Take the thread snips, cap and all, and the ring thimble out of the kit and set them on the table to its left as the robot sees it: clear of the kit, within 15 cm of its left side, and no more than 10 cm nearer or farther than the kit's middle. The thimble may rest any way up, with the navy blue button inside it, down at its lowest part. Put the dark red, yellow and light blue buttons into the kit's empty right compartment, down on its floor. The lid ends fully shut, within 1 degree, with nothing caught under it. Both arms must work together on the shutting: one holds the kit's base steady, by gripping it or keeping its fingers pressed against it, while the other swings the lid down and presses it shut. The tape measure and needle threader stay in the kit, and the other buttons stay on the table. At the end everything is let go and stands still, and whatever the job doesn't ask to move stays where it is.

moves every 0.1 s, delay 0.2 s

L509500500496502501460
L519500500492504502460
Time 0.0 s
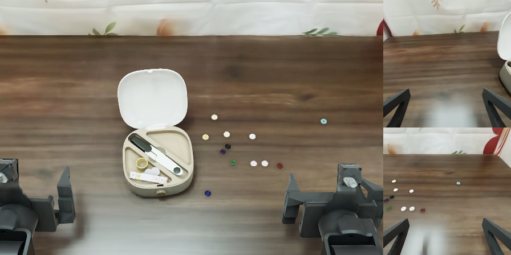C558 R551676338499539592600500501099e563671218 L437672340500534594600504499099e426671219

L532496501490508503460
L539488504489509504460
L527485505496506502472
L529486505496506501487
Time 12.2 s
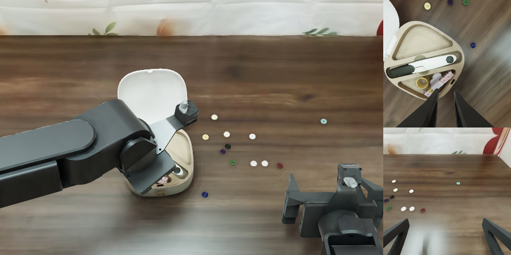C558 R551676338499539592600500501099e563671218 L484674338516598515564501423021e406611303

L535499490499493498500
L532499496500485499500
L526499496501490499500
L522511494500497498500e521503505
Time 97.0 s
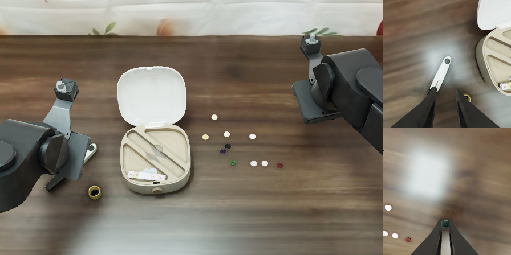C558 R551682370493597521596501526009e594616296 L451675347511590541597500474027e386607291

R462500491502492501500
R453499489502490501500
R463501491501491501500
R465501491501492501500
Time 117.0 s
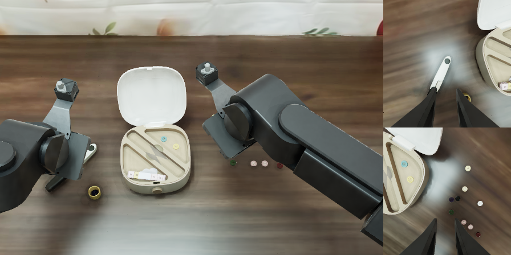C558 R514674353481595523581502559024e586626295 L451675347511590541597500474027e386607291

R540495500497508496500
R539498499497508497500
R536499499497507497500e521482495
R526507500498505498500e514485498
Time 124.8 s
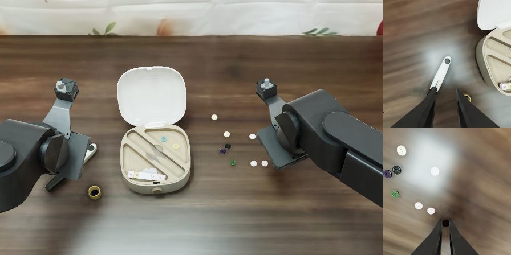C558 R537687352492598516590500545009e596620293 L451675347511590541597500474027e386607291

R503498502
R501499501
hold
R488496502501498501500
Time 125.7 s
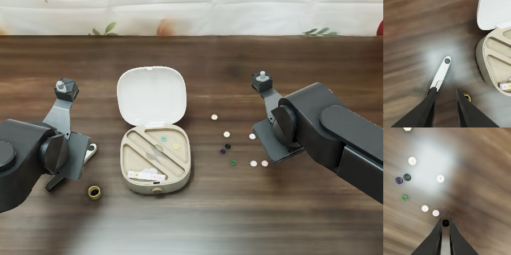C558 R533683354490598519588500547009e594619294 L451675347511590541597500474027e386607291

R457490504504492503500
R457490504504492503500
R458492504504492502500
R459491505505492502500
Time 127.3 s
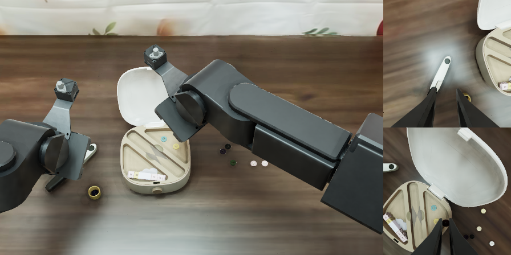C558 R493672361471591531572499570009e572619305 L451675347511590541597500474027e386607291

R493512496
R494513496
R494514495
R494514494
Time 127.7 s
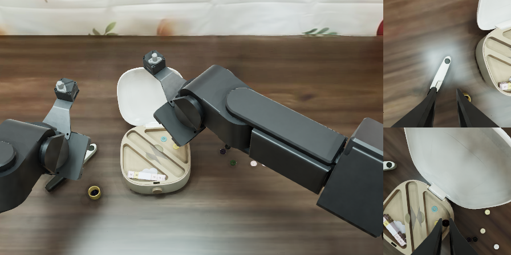C558 R492674361471591530572500570009e572620305 L451675347511590541597500474027e386607291

R493512494
R494511494
R494510495
R494510495
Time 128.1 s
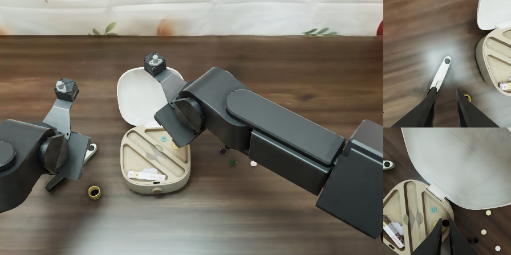C558 R492675361471591530572500569009e571621305 L451675347511590541597500474027e386607291

R494510495
R494509495
R495507495
R498503498
R500502500
hold
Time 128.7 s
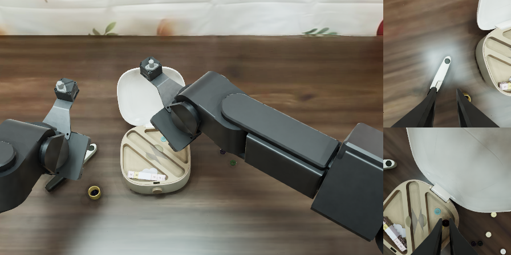C558 R491677360471591529572500570009e570622305 L451675347511590541597500474027e386607291

hold
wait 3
R500506497
R499511495
R499513494
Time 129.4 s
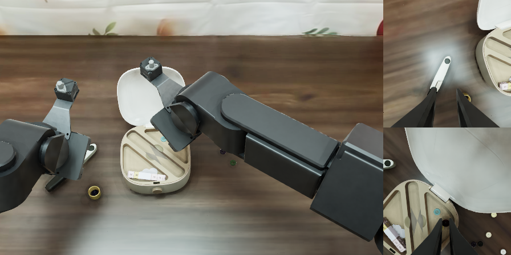C558 R491677360471591530572500570009e570622305 L451675347511590541597500474027e386607291

R500510497
R501505501
R501503501
L503499490505498500500
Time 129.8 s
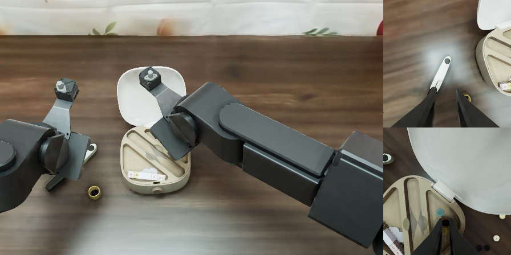C558 R490681359471591529571500570009e569624304 L451675347511590541597500474027e386607291

L505497480509496499500
R500500500500500500506 L519503467512497498540
R501500501500500500506 L526508465514496497540
R500498502500500500505 L535510466514496496540
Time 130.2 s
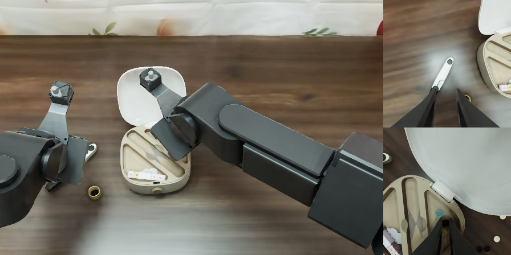C558 R490682359471591529572500570010e569624304 L450674345507585552598504481034e386610290

R500495504 L543510468514497496540
R498490504 L546511472514497496529
R498486505 L545511476514496497513
R502475505502498503500 L545513481513496497500
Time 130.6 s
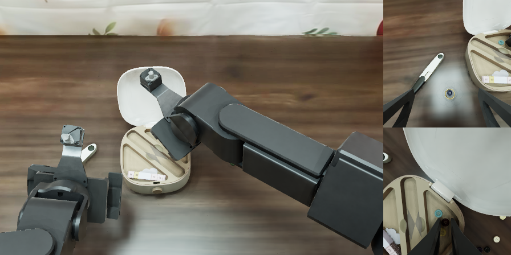C558 R490682359471591529571500570014e569624304 L459675337501569573600505493093e394625288

R506465505504496506500 L545514486513496497500e549550486
R508469504504496506500 L527513492508495499500e534537485
R518469518505497506486 L520519495503495500500
R519468526506495508486 L519512505508494500500
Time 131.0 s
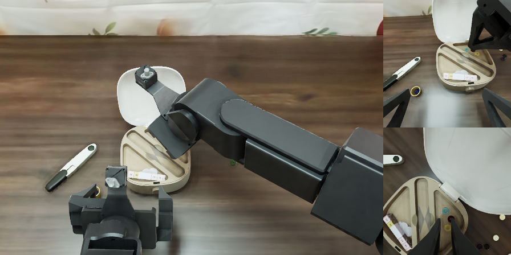C558 R490677358468590528568502573014e571622304 L476676331500551586600502499099e410642285

R522463534507496509500 L520514506509493500500
R528467540507497509500 L519519504504496499500
R528472541507496509500 L508521510e512521476
R526476538506498507500e509488501 L497516515501497501500e505516479
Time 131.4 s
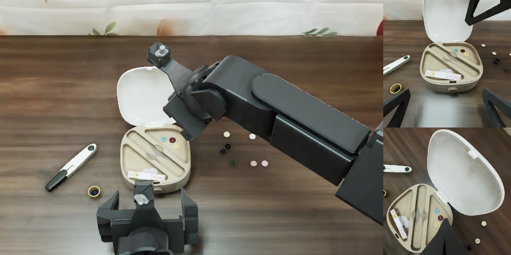C558 R492667364454584529558504581000e577618304 L484680332496541591600500505099e420652280

R526482539506498509500e505490502 L492515507499496501500
R522486539508494512500 L500510499
R521499538508494511500 L504503498
R517507537508495511500 L504503498e504507490
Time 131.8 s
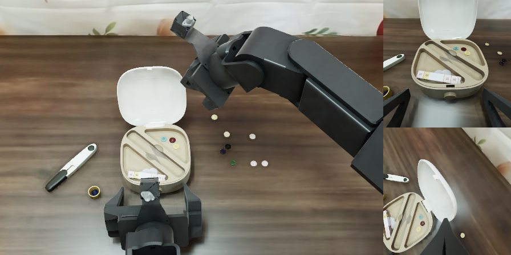C558 R496661374438573530547504588000e578614305 L483684337493539592600501507099e423657273

R498512524504496508500 L503503498e504508488
R491513516502499504500 L501506496
R486506510503498503500 L499503499
R490502508502499502500
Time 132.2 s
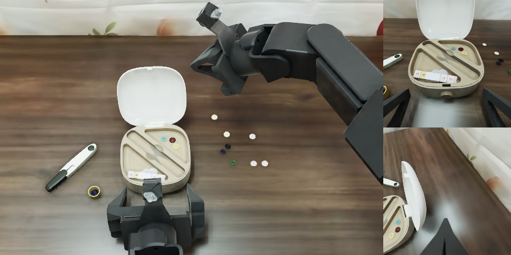C558 R498665384425560530538502592000e571611309 L485684336494540592600500507099e423658271

R493499508 Le502506490
R494497505 Le502507488
R494495504 L499504498
R492494502 L501502498
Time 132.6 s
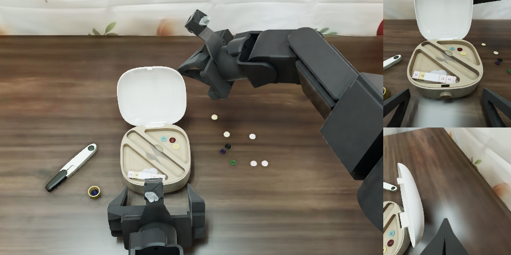C558 R494668385423557529536502593000e564611311 L484684337494539592600501507099e423659270

R492495502 L502498500
R491496501 L502498501
R491497501 L501498500e503507488
R494497501 Le502507488
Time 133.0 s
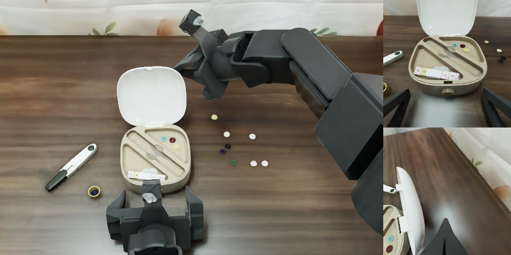C558 R491668385423557530537501593000e563611311 L484685336493540591600500507099e424660268

R499497502 L497505498
R501496503
R501496502 L500498502
R501496502 L500498501
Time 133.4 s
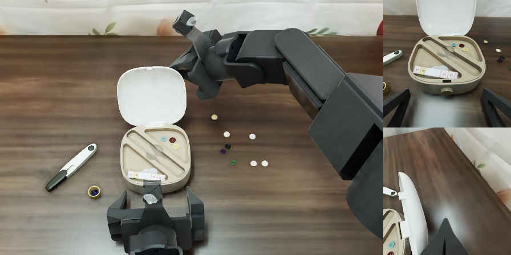C558 R489668385423557529536501593000e561611311 L484685336493540591600500507099e424662266

R501496502 L499498502
R501496502 L499498502
R501497502
R501497501
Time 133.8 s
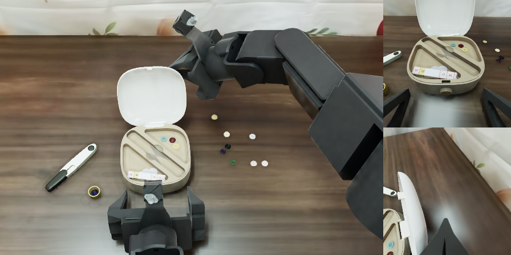C558 R489668385423557530537501593000e561611311 L485685336494540591600500507099e424662266

R501497501
R501498502
R499497501
R501498502
hold
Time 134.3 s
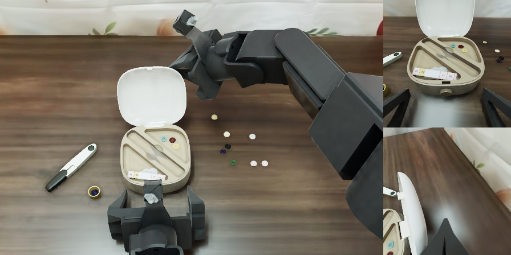C558 R489668385423557530537501593000e561611311 L485685336494540591600500507099e424662266

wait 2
L500504503
L499507505
L499509505
L501510502
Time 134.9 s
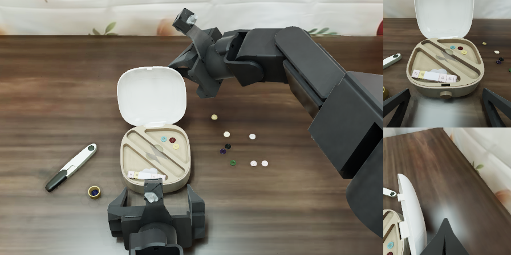C558 R489668385423557530537501593000e561611311 L484685337494539592600501506099e424662266

L503508502
L501507503e505504494
L501505504e505504495
L500505502
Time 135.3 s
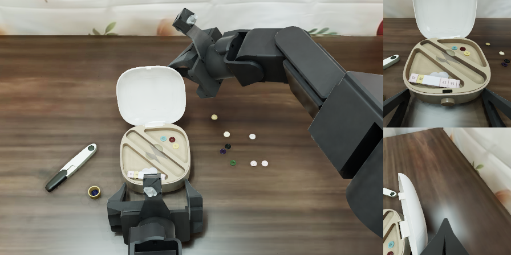C558 R489668385423557530537501593000e561611311 L484686340494539592600501506099e425662265

L502504499
L502504497
L502503497
L502503497
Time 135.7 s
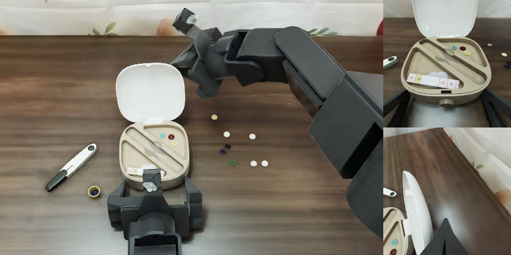C558 R489667385423557530537501593000e561611311 L484687342493539592600501507099e425662265

L502503497
L502502497
L502502498
L501501499
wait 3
L500501501
L499500502
L498500502
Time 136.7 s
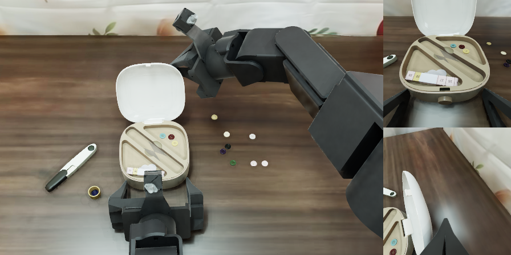C558 R489668385423557530537501593000e561611311 L484687341494540592600501507099e426663264

L499500502
hold
L499500501
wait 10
L499499501500500500495
L499499501500500500495
L500499501500500500495
hold
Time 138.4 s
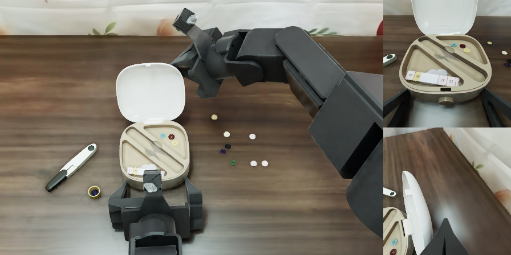C558 R489668385423557530537501593000e561611311 L484688341494540591600501507098e426663264

hold
hold
L500500500500500500507
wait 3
R499497496500498500500
R499493492
R497488484501494500500
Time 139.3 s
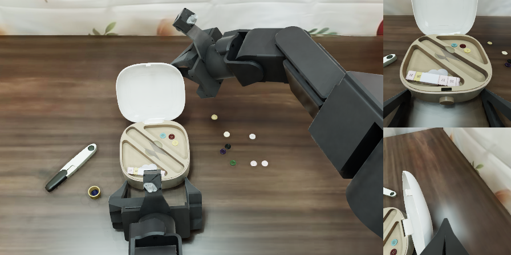C558 R489668385423557530536501593000e562611311 L484688341494540591600501507097e426663264

R498484477501490501500
R498486473500488500500
R497487470499487500500
R496490469500486500500
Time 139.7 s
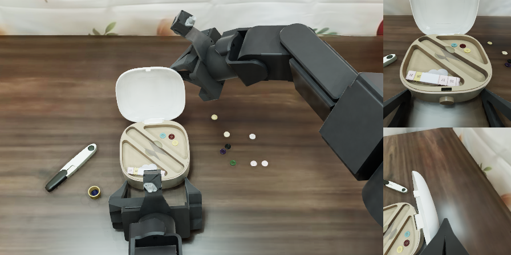C558 R489664379422559523528500596000e566610311 L484688341494540591600501507097e426663264

R496493469501485500500
R496498470501485499500
R497502471501486498500
R498506473500486498500
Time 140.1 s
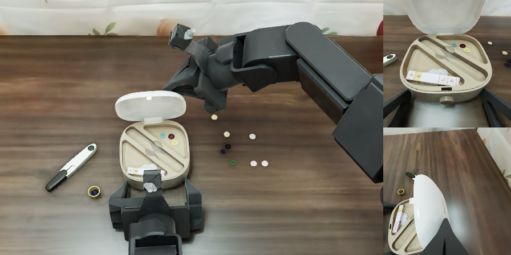C558 R488662368420559507510501600000e570610310 L484688341493540591600501507096e426663264

R500508474500486498500
R499510480501488497500e494502501
R497511481501488498500
R494506488500493501500
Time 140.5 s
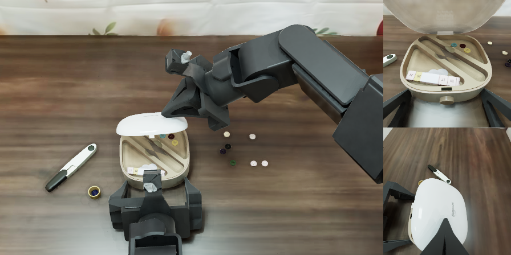C558 R488664358422562492490500600000e570609310 L484688341493540591600501507096e426663264

R491507490499493500500
R493510489499492500500
R493509492500494499500
R495507494500496499500
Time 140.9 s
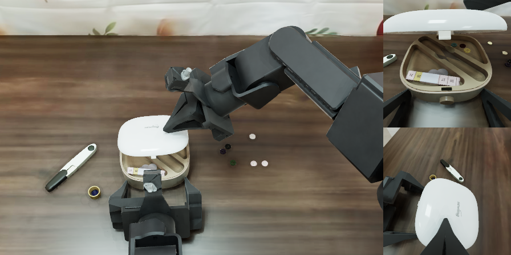C558 R488668353424563483478500598000e568609311 L484688341493540591600501507096e426663264

R496506494
R496506494500498500500
R496505494
R496507493
